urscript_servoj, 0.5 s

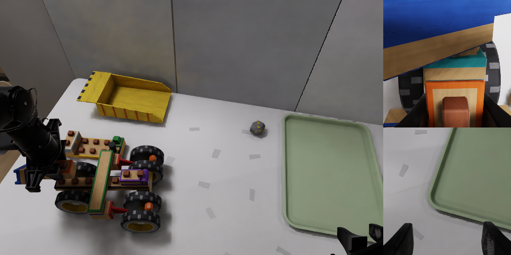R joints 22 36 -27 -7 40 7, 195 -242 215, 67 23 -70, 32 -95 0, 51. L joints 12 81 -48 -2 59 -91, 229 353 135, 3 -1 -100, 97 24 3, 31. Camera -20 -9 693, 61 14 -78, 22 -97 0
servoj([0.3902, 0.6207, -0.4688, -0.1178, 0.6975, 0.1182]) # right
rq_move(126) # right
servoj([0.2159, 1.4129, -0.8351, -0.0282, 1.0286, -1.5830]) # left
rq_move(176) # left

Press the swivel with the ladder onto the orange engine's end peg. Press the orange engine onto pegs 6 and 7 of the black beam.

servoj([0.2127, 1.4332, -0.8264, -0.0106, 1.0135, -1.5903]) # left
rq_move(255) # left
